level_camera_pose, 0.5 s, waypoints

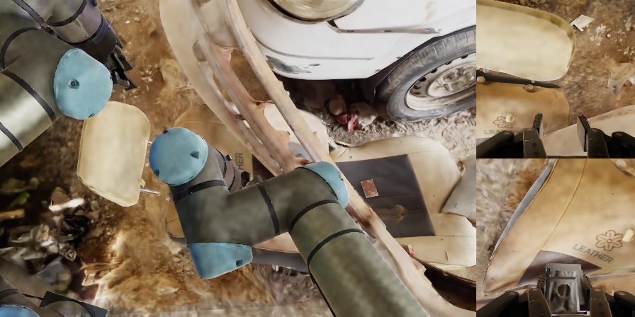R 0 683 255, 25 95 21, -49 -6 87, 41. L -235 568 470, 14 97 18, -23 -14 96, 42. Camera 1259, 0 90 44, 100 0 0
R500671314525595521451494587041 L441642368514597518477486596042

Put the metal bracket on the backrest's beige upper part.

R489694328546580538442495581001 L441642368514597518477485596043
